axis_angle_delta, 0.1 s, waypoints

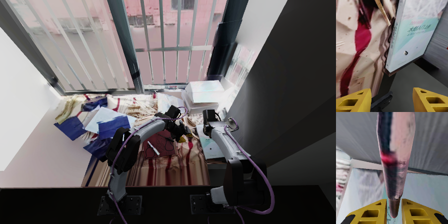R 325 -336 151, 30 -68 -67, -95 -27 -16, 10. L 318 -129 112, -14 -71 -69, 27 -70 66, 39. Camera -54 -26 821, 63 1 -78, -1 -100 -2

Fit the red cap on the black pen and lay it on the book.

right position: 1.7 1.8 -2.7; rotation: 0.89 -0.01 -0.45 24.6; gripper: 0.3
left position: 0.2 6.4 0.0; rotation: 0.77 -0.40 0.50 23.2; gripper: 3.8
